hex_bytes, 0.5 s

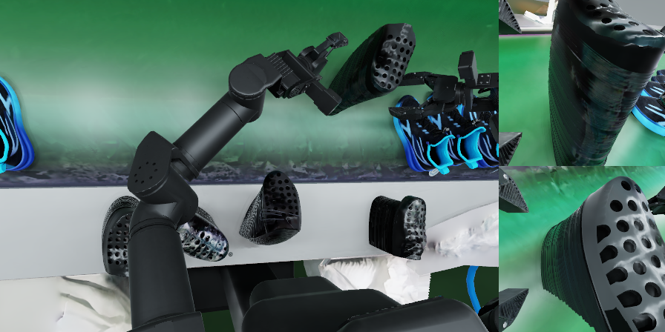R 564 784 141, -62 78 5, 41 27 87, 90. L 386 779 232, 78 52 34, -26 77 -59, 108. Camera 877, 19 98 -7, 98 -19 0

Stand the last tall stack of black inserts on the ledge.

7FE87D7FF7CD81A80E2A580481A8957F17D881D000
